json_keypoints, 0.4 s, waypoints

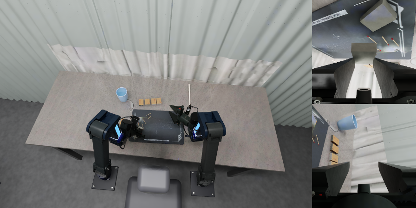R 387 -79 202, 63 76 -16, 27 -3 96, 57. L 294 116 80, 53 -41 -74, 43 88 -19, 31. Camera -100 -21 1161, 48 3 -88, 6 -100 0
{"right": {"points": [311.8, -169.9, 220.6, 376.9, -77.6, 164.8, 397.9, -79.7, 238.5]}, "left": {"points": [230.4, 166.0, 169.0, 305.1, 138.8, 75.5, 283.0, 93.5, 85.1]}}

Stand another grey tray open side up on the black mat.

{"right": {"points": [311.4, -169.1, 220.5, 376.8, -77.2, 164.4, 398.2, -79.5, 238.3]}, "left": {"points": [255.3, 148.1, 187.2, 325.9, 103.0, 98.8, 315.8, 68.1, 118.2]}}
